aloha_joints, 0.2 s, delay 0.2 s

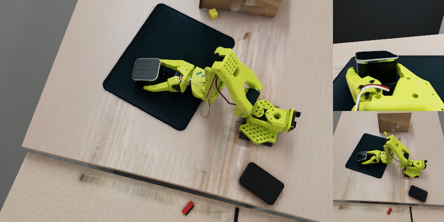R joints 14 41 57 -91 92, 258 -58 35, 96 -24 -13, -24 -97 -1, 66. Camera 130 296 825, 9 -30 -95, -96 -27 0
[0.241, 0.724, 0.987, -1.588, 1.611, 0.57]

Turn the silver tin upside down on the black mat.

[0.241, 0.773, 0.987, -1.598, 1.611, 0.56]
